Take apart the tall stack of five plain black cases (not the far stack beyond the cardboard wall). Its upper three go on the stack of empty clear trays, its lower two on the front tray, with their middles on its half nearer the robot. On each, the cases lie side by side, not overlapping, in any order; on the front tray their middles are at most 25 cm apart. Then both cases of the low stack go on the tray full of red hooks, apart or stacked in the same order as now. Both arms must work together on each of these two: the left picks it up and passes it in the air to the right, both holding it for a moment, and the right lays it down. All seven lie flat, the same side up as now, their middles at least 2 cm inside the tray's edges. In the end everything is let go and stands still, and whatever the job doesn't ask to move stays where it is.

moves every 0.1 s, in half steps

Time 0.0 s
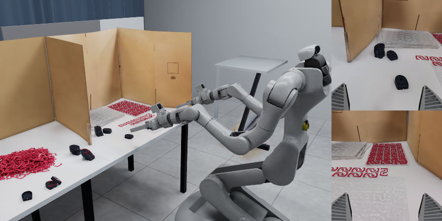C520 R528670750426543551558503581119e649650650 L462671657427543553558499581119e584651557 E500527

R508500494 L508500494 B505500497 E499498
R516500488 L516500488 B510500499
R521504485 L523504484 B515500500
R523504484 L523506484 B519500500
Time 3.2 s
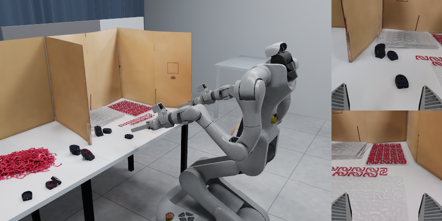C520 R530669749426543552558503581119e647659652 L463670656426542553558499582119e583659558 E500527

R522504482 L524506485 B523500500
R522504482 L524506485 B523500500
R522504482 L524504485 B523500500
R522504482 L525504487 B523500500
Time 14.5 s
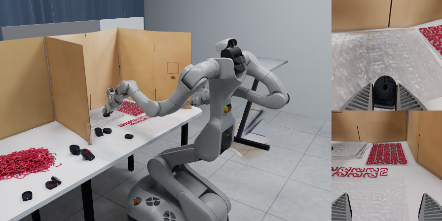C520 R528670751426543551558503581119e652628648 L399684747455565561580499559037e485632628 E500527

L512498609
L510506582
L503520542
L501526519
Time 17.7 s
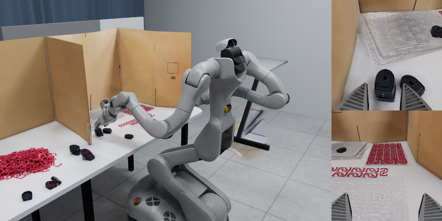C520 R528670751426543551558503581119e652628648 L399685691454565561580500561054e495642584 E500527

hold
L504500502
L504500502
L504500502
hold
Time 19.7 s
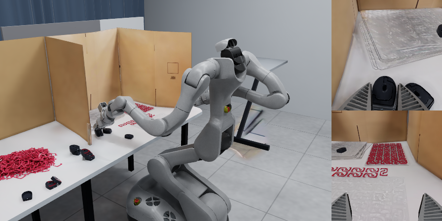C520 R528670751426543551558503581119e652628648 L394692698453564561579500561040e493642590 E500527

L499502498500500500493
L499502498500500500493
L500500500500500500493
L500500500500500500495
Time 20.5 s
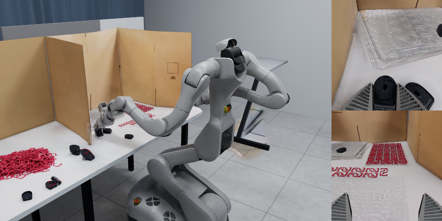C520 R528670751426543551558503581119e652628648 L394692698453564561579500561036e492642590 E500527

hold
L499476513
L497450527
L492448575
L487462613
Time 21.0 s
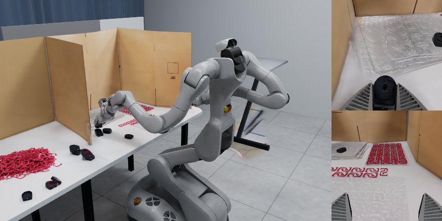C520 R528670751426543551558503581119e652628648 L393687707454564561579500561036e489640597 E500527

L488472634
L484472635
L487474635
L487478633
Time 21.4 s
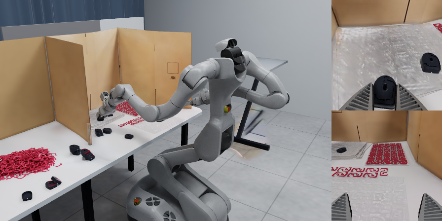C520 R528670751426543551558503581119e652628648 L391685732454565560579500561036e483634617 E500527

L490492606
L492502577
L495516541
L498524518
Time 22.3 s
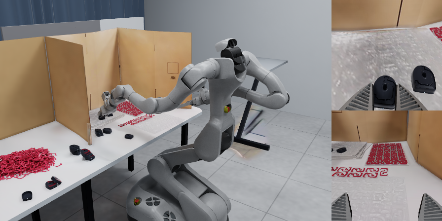C520 R528670751426543551558503581119e652628648 L390689744454564561579499561036e482628628 E500527

L498498501500500500520
L500498500500500500520
L514480478500500500512
L526464454
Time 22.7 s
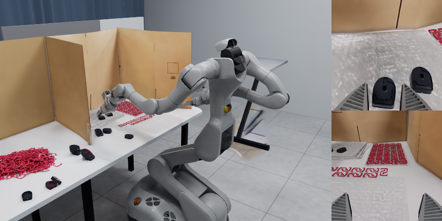C520 R528670751426543551558503581119e652628648 L391686742453563561579500561054e483631625 E500527

L531482409
L530500380500498497500
L524518362
L524524362
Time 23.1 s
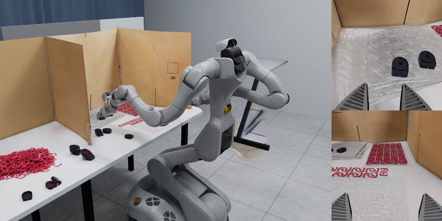C520 R528670751426543551558503581119e652628648 L395683720452563562579499562054e488640608 E500527

L522526363496498498500
L523524365
L524522389
L518522408
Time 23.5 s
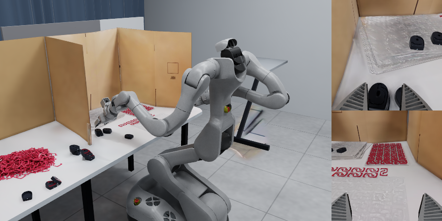C520 R528670751426543551558503581119e652628648 L398686697452564560578500563054e495644590 E500527

L515516445
L511508470
L507502490
L504500495
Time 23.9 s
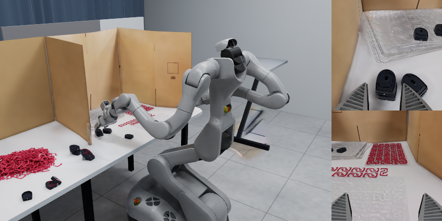C520 R528670751426543551558503581119e652628648 L399687691452564559578500563054e497644585 E500527

hold
hold
hold
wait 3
L493512510500498500500
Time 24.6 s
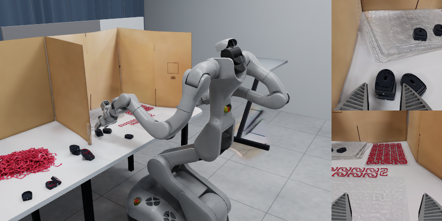C520 R528670751426543551558503581119e652628648 L399688691452564560578500563054e497644585 E500527

L484522522
L478526528500496500500
L474524526
L478520524501496502495
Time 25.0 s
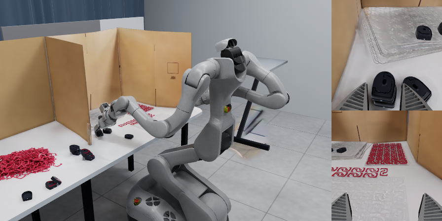C520 R528670751426543551558503581119e652628648 L396693696451564559577499564053e496645589 E500527

L478516518500498503495
L488508511498498501493
L492502503500498500493
L497500500500500500493
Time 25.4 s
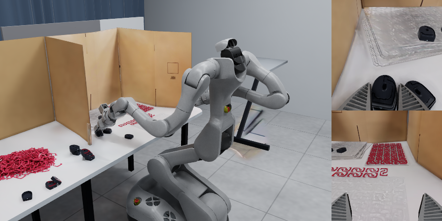C520 R528670751426543551558503581119e652628648 L394694698451564559576499564042e495645592 E500527

L496500498498500501493
L497500500498500501493
L497500500500500500493
L497500500500498500493
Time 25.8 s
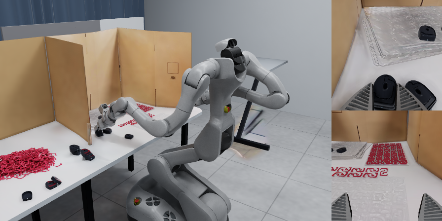C520 R528670751426543551558503581119e652628648 L394695698451564559576499564036e495645592 E500527

L499500498500500500495
L499500498500500500495
L499500498500500500507
hold
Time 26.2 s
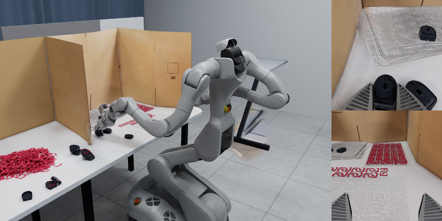C520 R528670751426543551558503581119e652628648 L394695698451564559576500565036e495644592 E500527

hold
hold
L494474512
L489448523
L471444565
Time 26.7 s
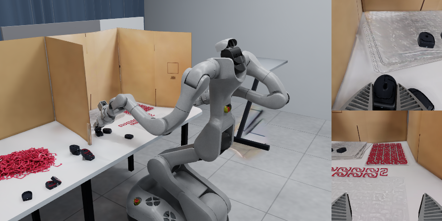C520 R528670751426543551558503581119e652628648 L392690701451564559576499565036e492642596 E500527

L455456602
L447466615
L442466615
L453484593
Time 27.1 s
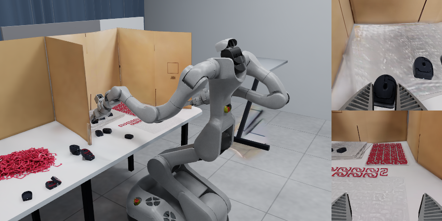C520 R528670751426543551558503581119e652628648 L383686721451565558576499565036e482634612 E500527

L465496572
L482516537
L494526516
L500520503
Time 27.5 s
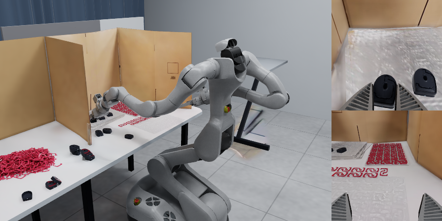C520 R528670751426543551558503581119e652628648 L379689728451564559576499565036e480629618 E500527

L501510502
L501504502
hold
hold
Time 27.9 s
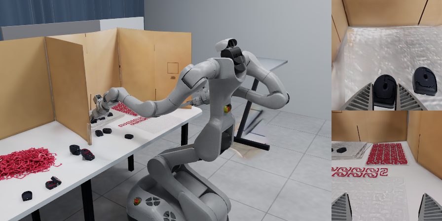C520 R528670751426543551558503581119e652628648 L379690728451564559576499565036e480630619 E500527

hold
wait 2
L500500500500500500516
L502500499500500500516
L515484479500500500510
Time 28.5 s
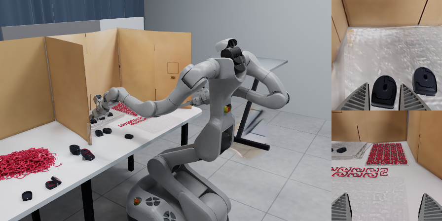C520 R528670751426543551558503581119e652628648 L380688728450564559576500565050e480631617 E500527

L529468462
L547480425503500500500
L559498401504504502500
L565522384504504502500
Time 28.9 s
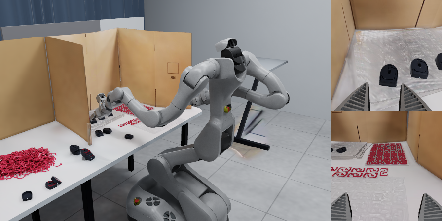C520 R528670751426543551558503581119e652628648 L387683713449560561577500564050e488639604 E500527

L564530383504504502500
L564538390503506500500
L559540401502506503500
L546536427
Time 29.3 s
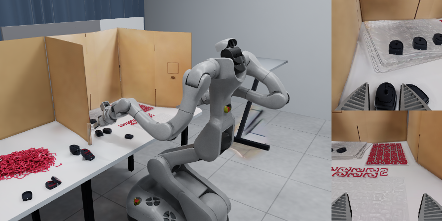C520 R528670751426543551558503581119e652628648 L397687693449557564578500562050e500646584 E500527

L538532453
L522516479
L510506493
L504498499
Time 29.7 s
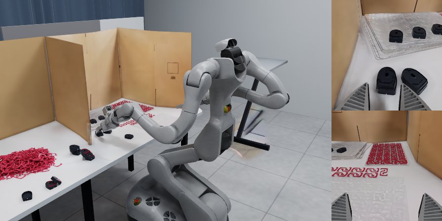C520 R528670751426543551558503581119e652628648 L400691689449558564579501562050e505647579 E500527

hold
hold
hold
hold
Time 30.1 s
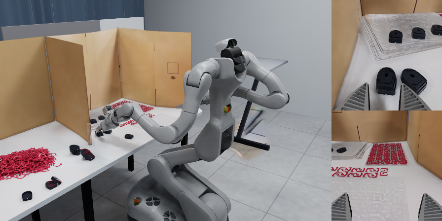C520 R528670751426543551558503581119e652628648 L401690689450558564579500561050e505647579 E500527

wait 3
L491510511
L485520523
L478522531
L472520530501498502500
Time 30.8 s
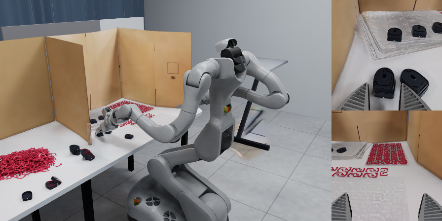C520 R528670751426543551558503581119e652628648 L399695693451558565579499561050e503647582 E500527

L474516526501498502496
L479512522
L485506513500498503493
L491500504500498503493
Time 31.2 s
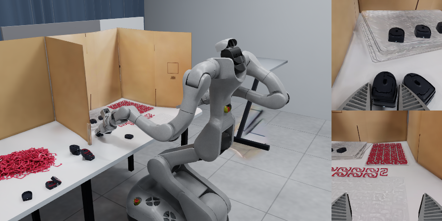C520 R528670751426543551558503581119e652628648 L396697696450557565579499562043e501647586 E500527

L496498501501500502493
L496498501500500500493
L497500500500500500493
L497500500498498501493
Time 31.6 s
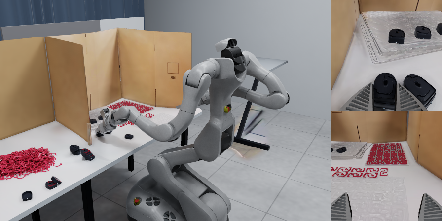C520 R528670751426543551558503581119e652628648 L395697696449557565579499562036e501647586 E500527

L499500498498500501495
L501500502500500500495
L500500500500500500507
L500500500
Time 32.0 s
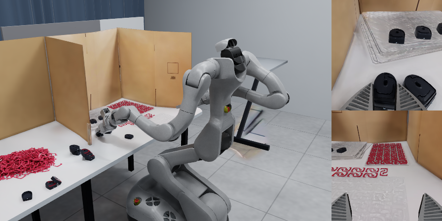C520 R528670751426543551558503581119e652628648 L395697696449557565579500562035e501647586 E500527

hold
hold
L503468500
L504436502
L550438521501508502500
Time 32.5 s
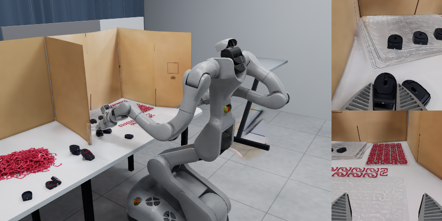C520 R528670751426543551558503581119e652628648 L397690697450557565579500561035e501647586 E500527

L597462539501516502500
L630494547500520497500
L633508547500520497500
L633512547500520497500
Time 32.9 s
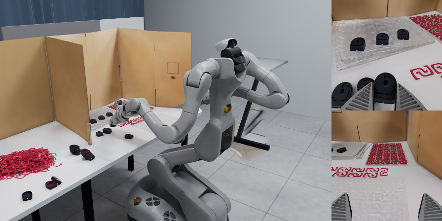C520 R528670751426543551558503581119e652628648 L420687707458557571586500551035e507649583 E500527

L632512546499520498500
L630510544500518500500
L628508544500518500500
L628508544499518498500
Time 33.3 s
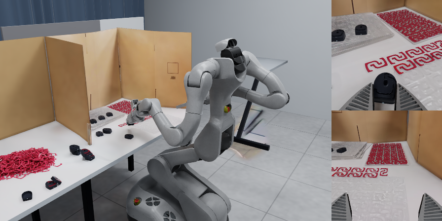C520 R528670751426543551558503581119e652628648 L447688717469557576592500538035e513652582 E500527

L624506542500518500500
L625506543502518499500
L625506543502520499500
L620506544500518500500
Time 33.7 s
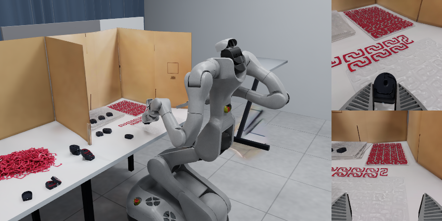C520 R528670751426543551558503581119e652628648 L473690726480557580597499525035e517654582 E500527

L616506542501518502500
L591516533500514500500
L561526523500508500500
L528534512
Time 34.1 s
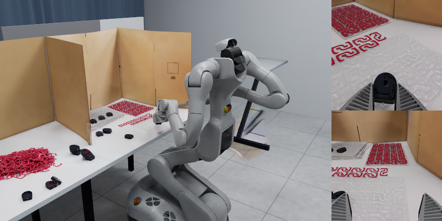C520 R528670751426543551558503581119e652628648 L489694732486557581599499517035e519655584 E500527

L512538503
L503524500
L502510499
Le494496495
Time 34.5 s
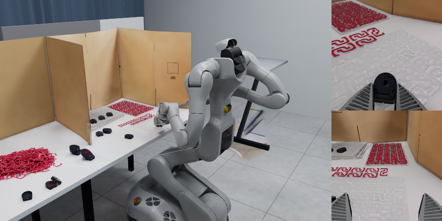C520 R528670751426543551558503581119e652628648 L490698732487557581599499517035e520655583 E500527

hold
hold
L502498503
hold
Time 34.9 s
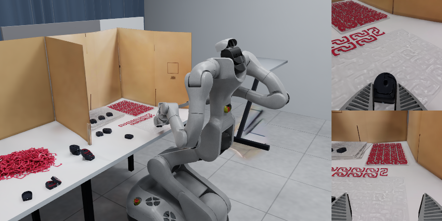C520 R528670751426543551558503581119e652628648 L490698732486557581599499517035e520655583 E500527

hold
hold
hold
L500500500500502500517
L500500500500502500517
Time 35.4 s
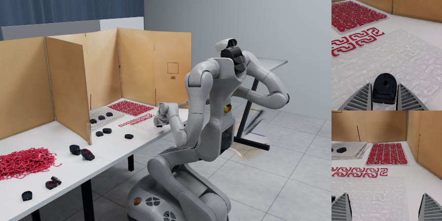C520 R528670751426543551558503581119e652628648 L490698732487557581599499516045e519654582 E500527

L502474479500500500511
L504448458
L461456439500494500500
L417474432499490498500
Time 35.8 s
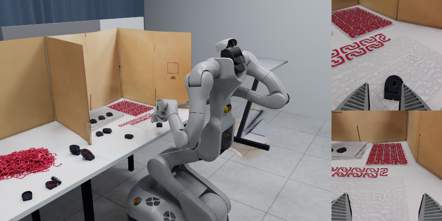C520 R528670751426543551558503581119e652628648 L483689724484556581598500520051e519653577 E500527

L392490435497486500500
L387498446497486500500
L384504448499486498500
L378498450500484500500
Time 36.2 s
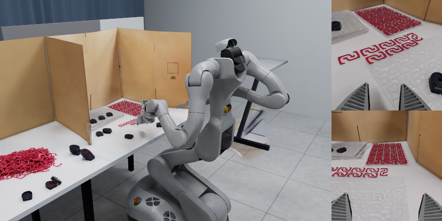C520 R528670751426543551558503581119e652628648 L460688712475557578595499530051e516650573 E500527

L376496451500484500500
L377494453500486500500
L375494452500486500500
L376492454500486500500
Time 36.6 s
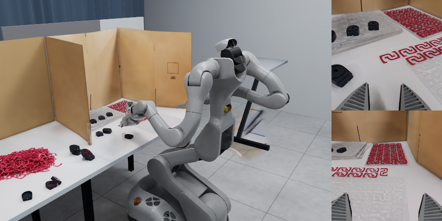C520 R528670751426543551558503581119e652628648 L435688702467557575591499540051e511647572 E500527

L373498451500484500500
L374504448501484502500
L385514450501486502500
L392522449500488500500
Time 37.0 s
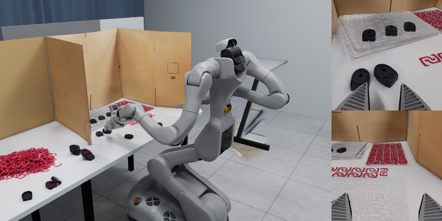C520 R528670751426543551558503581119e652628648 L411690692460557572587499550051e505645573 E500527

L420518461498490501500
L443510472498492501500
L472502488
L485498493
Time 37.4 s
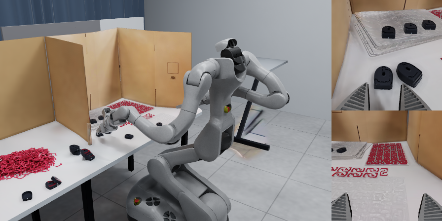C520 R528670751426543551558503581119e652628648 L402693688457557570585499553051e502643574 E500527

L495496496
L495498496
L495496496
L495496496
hold
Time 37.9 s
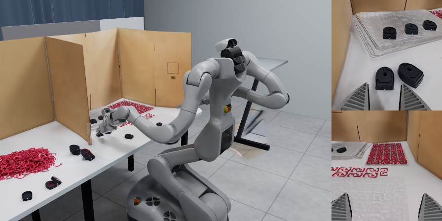C520 R528670751426543551558503581119e652628648 L402692688456557569584499554051e502643574 E500527

hold
hold
L493510510
L486520522
L483524532
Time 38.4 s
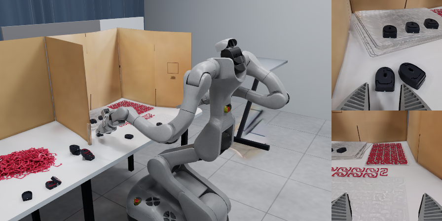C520 R528670751426543551558503581119e652628648 L400695690457558569585499553051e501643576 E500527

L479522532
L481518528501498502495
L483514524501498502495
L493508515500498500493
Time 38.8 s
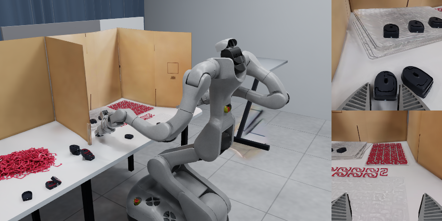C520 R528670751426543551558503581119e652628648 L397699695456557569584500554045e498644581 E500527

L497502507500500500493
L501502502500500500493
L501502502500500500493
L502502503500500500493
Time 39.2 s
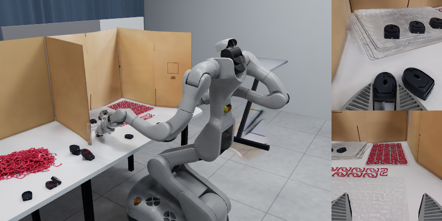C520 R528670751426543551558503581119e652628648 L396699695456557569584500554035e498644581 E500527

L502502503500500500493
L501502502500500500493
L503500500500500500495
L502500499500500500507
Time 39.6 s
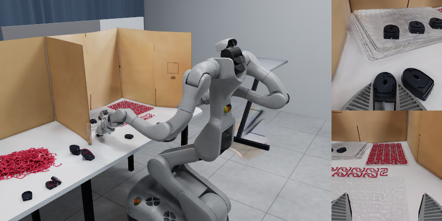C520 R528670751426543551558503581119e652628648 L396699696455557569584500554034e498644581 E500527

hold
hold
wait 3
L500468500
L500434500
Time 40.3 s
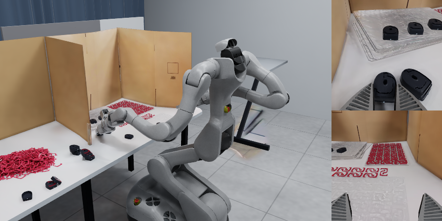C520 R528670751426543551558503581119e652628648 L397695695456557569584500554034e498644581 E500527

L542432514500506500500
L589446527500514500500
L622482533502518499500
L632504533502518499500
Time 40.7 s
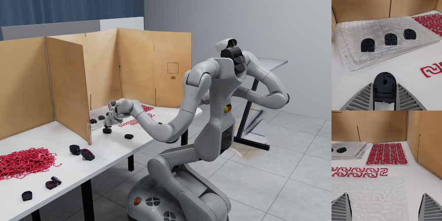C520 R528670751426543551558503581119e652628648 L414686701461556573588500547034e502644577 E500527

L641516534499520498500
L641512534499520498500
L634510532499518498500
L634512532499518498500
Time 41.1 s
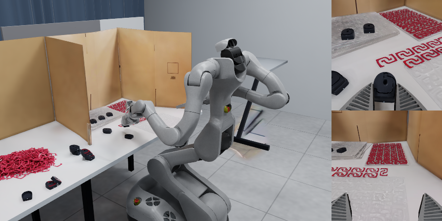C520 R528670751426543551558503581119e652628648 L441688708472557577594500534034e510647573 E500527

L634512532500518500500
L630510530500518500500
L628510531502518499500
L624510532500518500500
